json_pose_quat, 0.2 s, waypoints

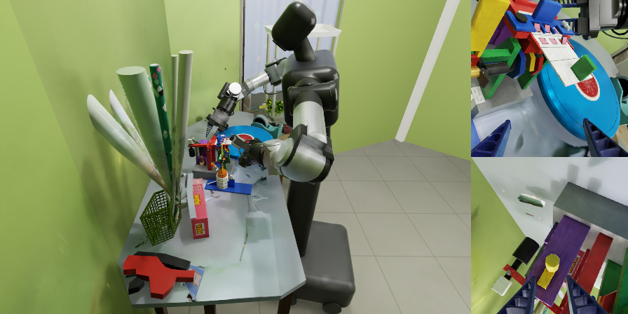R 440 -74 148, 34 72 -61, -86 -2 -50, 30. L 237 88 195, 57 -71 -42, -40 -68 61, 69. Camera 58 1124 886, 17 -81 -57, -98 -20 0
{"right": {"position": [0.440, -0.074, 0.148], "rotation": [0.430, -0.708, 0.551, 0.097], "gripper": 0.030}, "left": {"position": [0.237, 0.088, 0.195], "rotation": [0.393, 0.840, -0.066, 0.368], "gripper": 0.069}}

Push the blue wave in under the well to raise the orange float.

{"right": {"position": [0.438, -0.074, 0.149], "rotation": [0.430, -0.708, 0.552, 0.100], "gripper": 0.031}, "left": {"gripper": 0.070}}
